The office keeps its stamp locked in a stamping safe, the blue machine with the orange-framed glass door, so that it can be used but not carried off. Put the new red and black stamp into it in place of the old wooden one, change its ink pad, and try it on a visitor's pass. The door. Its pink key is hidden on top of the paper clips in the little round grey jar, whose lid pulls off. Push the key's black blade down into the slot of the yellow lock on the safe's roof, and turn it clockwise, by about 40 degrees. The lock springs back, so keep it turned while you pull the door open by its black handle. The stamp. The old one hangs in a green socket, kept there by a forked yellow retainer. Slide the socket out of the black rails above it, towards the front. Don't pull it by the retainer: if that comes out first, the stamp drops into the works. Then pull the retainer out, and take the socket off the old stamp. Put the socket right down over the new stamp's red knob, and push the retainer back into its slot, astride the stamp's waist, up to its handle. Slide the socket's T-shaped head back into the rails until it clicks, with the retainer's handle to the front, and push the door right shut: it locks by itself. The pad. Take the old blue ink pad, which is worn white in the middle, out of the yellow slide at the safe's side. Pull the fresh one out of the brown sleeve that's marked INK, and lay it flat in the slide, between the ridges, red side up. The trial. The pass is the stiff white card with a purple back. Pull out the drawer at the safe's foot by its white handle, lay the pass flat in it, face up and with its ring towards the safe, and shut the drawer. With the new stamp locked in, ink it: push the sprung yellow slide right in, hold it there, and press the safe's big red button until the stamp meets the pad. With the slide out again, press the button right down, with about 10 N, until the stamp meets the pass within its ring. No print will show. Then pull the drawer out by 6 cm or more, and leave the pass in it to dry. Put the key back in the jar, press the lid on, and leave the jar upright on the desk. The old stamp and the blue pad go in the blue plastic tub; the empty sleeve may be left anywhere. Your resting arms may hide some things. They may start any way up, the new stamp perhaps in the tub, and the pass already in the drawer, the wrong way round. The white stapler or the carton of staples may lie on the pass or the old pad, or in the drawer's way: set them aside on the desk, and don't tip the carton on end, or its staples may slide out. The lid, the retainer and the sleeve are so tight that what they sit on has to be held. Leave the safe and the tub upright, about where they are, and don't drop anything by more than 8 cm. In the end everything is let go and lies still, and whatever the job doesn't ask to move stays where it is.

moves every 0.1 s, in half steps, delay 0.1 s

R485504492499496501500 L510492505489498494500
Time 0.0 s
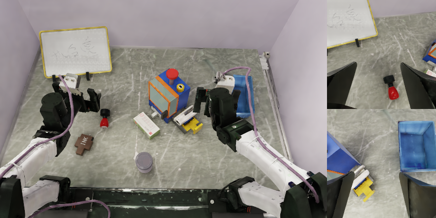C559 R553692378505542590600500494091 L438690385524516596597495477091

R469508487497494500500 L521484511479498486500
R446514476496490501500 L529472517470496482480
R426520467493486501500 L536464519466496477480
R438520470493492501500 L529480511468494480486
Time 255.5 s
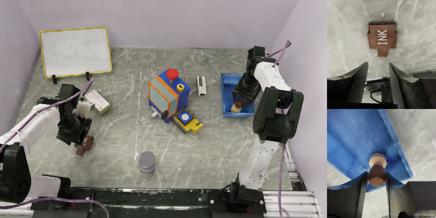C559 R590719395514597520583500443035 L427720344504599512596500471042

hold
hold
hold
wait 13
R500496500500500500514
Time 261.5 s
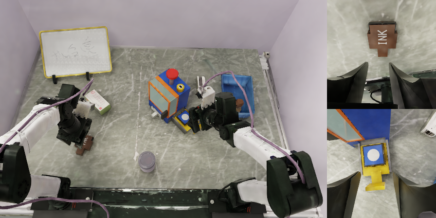C559 R539714372450558564582506557066 L427720344504599512596500471042

R474494505527482505500
R474496505524482505500
R476488509521484505500
R478482512518486505500
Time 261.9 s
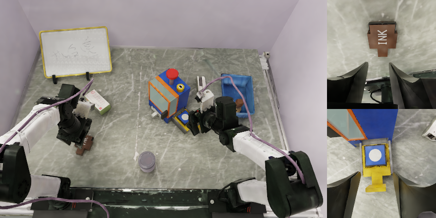C559 R538716371447554565579504561066 L427720344504599512596500471042

R481482512514488503500
R483488508511490503500
R484490506510492502500
R485490508510492502500
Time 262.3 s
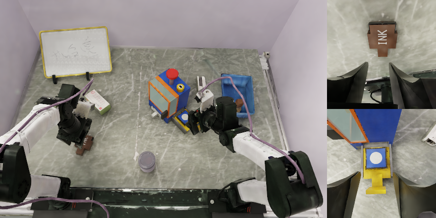C559 R537715372446552566578502562066 L427720344504599512596500471042

R487494504507492502500
R491498502504494502500
R494504500
R499508499
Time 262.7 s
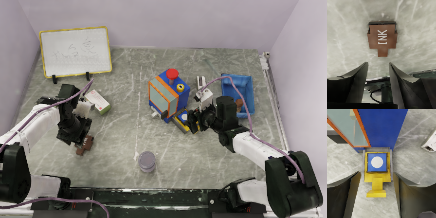C559 R536713373443548566576500565066 L427720344504599512596500471042

R500508497
R501506499
hold
hold
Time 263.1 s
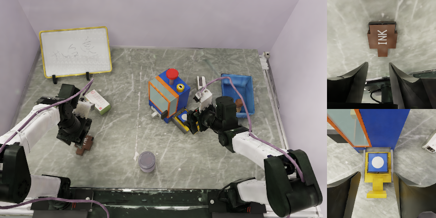C559 R535714373443549566576501565066 L427720344504599512596500471042

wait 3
R494510505
R488520514
R482528522
R480524529
R486508529507504502500
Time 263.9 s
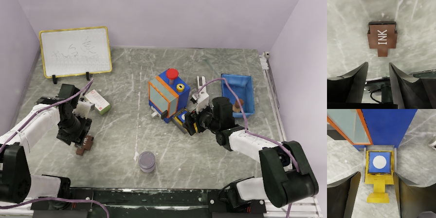C559 R534719373442552563574502567066 L427720344504599512596500471042

R486496532510504502500
R489490532511506503500
R489492532510506502500
R490494531507506502500
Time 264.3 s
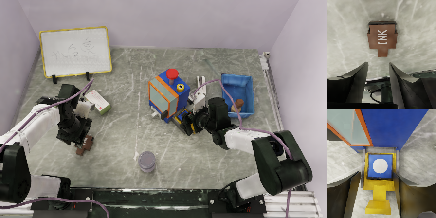C559 R531723375442552563574501568066 L427720344504599512596500471042

R492494529507506502500
R492494529504506502500
R492498527504506502500
R493498522
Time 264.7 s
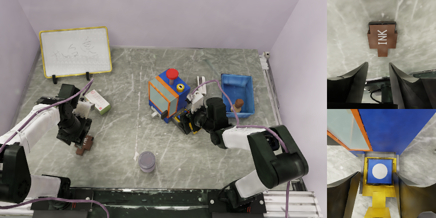C559 R530723377441550564573500568066 L427720344504599512596500471042

R498498515
R501498513
R502500511499506499500
R502500511499506499500
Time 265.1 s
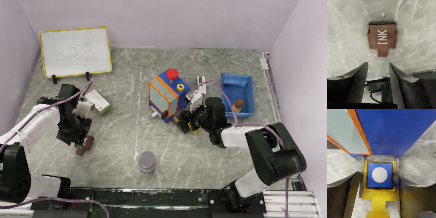C559 R529723378441548564573500568066 L427720344504599512596500471042

R504500510499506499500
R504500510
R504500507
R504500504
hold
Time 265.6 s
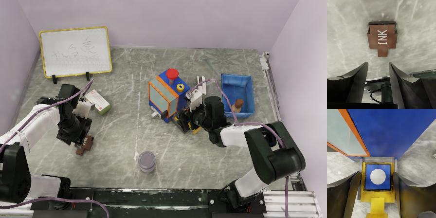C559 R529723379442549566575499566066 L427720344504599512596500471042

hold
hold
R501500499499500499473
R501500499499500499473
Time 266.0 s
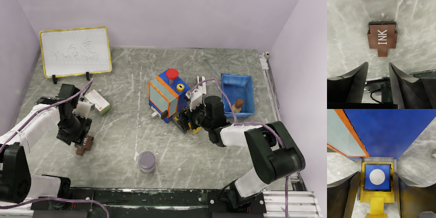C559 R529723379443549566575500566059 L427720344504599512596500471042

R501500499500500500480
R499498499500498500488
R499498499500498500488
R499498499500498500488
R499492499
R499486499
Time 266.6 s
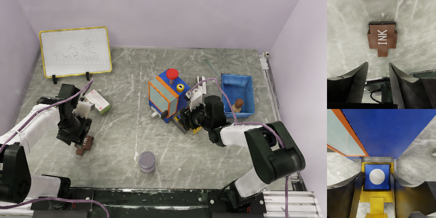C559 R529723379443550566575500566052 L427720344504599512596500471042

R500480497
R500472497
R503462497
R506456495
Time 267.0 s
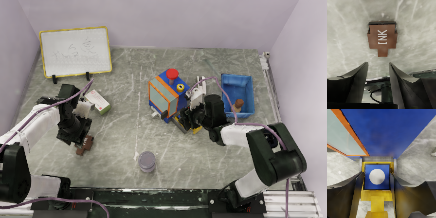C559 R530722378443552564575501566052 L427720344504599512596500471042

R509446492
R515436492508500503490
R520428492508500503490
R529426493507500502490
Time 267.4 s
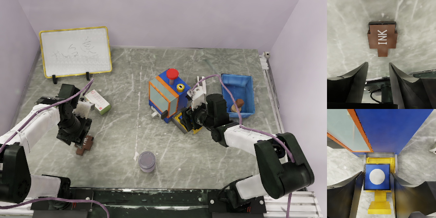C559 R531717376444553564576501566052 L427720344504599512596500471042

R541430509503502497490
R550436522498502491490
R559450538494504487490
R566462545489504483490
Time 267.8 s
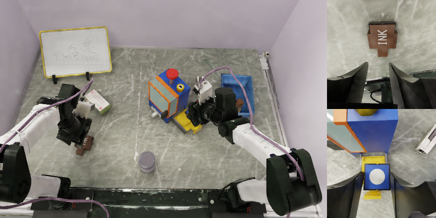C559 R539706379449554567579498562052 L427720344504599512596500471042

R559478541488502484490
R562494541482502484490
R565498541482502484490
R572492546482502484490
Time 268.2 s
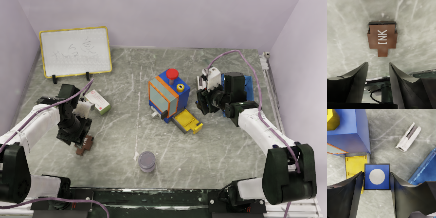C559 R548703385457562565581496558052 L427720344504599512596500471042

R576490550482500484490
R576490550482500484490
R576494547482500484490
R553500528486498488490
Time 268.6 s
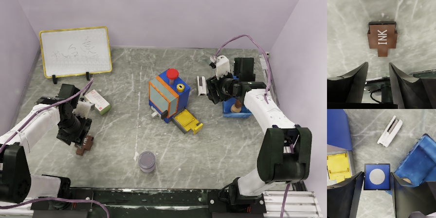C559 R561701396466572560583493555052 L427720344504599512596500471042

R554502526485496489490
R561500531483494491490
R573496547482496489490
R580500552479494489490
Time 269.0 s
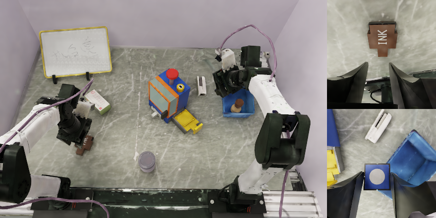C559 R570700402470578555583493556052 L427720344504599512596500471042

R576506544475492490490
R560508530478490493490
R558518525475488493490
R557528521471484492490
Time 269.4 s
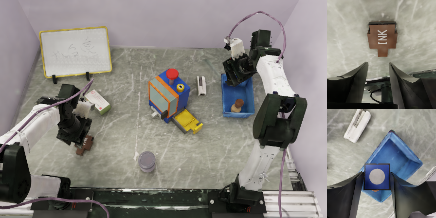C559 R579700410473584547582494557052 L427720344504599512596500471042

R550546525472484493490
R545570516473484495490
R527584491477488499490
R516578485487492501490
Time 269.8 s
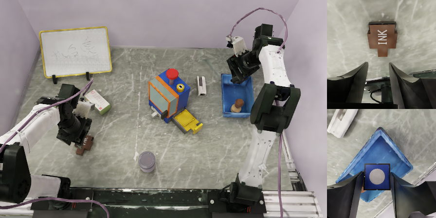C559 R586706416474590535578498563052 L427720344504599512596500471042

R510566491
R509564498
R510542508506500500490
R512532516510500499490
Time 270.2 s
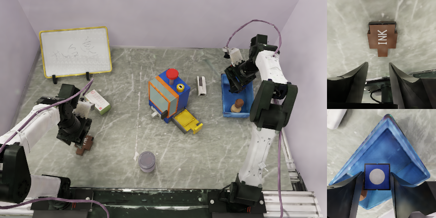C559 R586718412473592527576503565052 L427720344504599512596500471042

R512530516508500500490
R509536510507500502490
R508534506
R508532506
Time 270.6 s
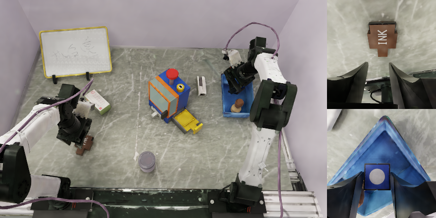C559 R586721414473592530576501565052 L427720344504599512596500471042

R508530506
R508528506
R508532503
R507536502
